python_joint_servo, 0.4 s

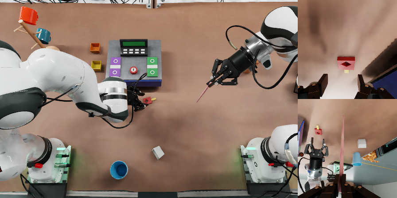R joints -3 -30 21 -152 61 96 51, 237 -220 319, -38 68 -63, -87 -50 -2, 7. L joints -63 21 3 -136 -151 159 -20, 271 52 49, 19 -64 -75, 95 30 -1, 60. Camera -99 22 1033, 36 1 -93, 0 -100 -1
right.servo_j([-0.046, -0.532, 0.365, -2.651, 1.062, 1.683, 0.899])
right.gripper.move(0.007)
left.servo_j([-1.104, 0.371, 0.057, -2.373, -2.633, 2.775, -0.342])
left.gripper.move(0.060)

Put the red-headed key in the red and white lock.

right.gripper.move(0.000)
left.servo_j([-1.137, 0.469, 0.088, -2.303, -2.667, 2.762, -0.316])
left.gripper.move(0.059)
